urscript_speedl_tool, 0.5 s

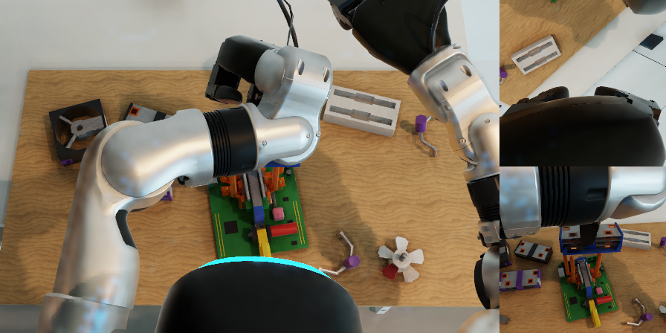R 123 606 415, -21 89 41, -74 -42 52, 27, tips -30 66 135, -29 100 127, -56 40 57. L 0 645 308, -26 85 -45, -2 46 89, 43, tips 4 58 133, 6 109 136, 43 42 57. Camera 859, -1 92 38, 100 1 0

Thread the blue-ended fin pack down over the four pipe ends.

speedl(in_tool([0.000, 0.000, 0.000, 0.00, 0.00, 0.00]), a=5) # right
rq_move(166) # right
set_thumb([0.000, 0.000, 0.000]) # right
set_index([0.000, 0.000, 0.000]) # right
set_middle([0.000, 0.000, 0.000]) # right
speedl(in_tool([0.000, -0.001, 0.000, 0.00, 0.00, 0.00]), a=5) # left
rq_move(255) # left
set_thumb([0.000, 0.000, 0.000]) # left
set_index([0.000, 0.000, 0.000]) # left
set_middle([0.000, 0.000, 0.000]) # left
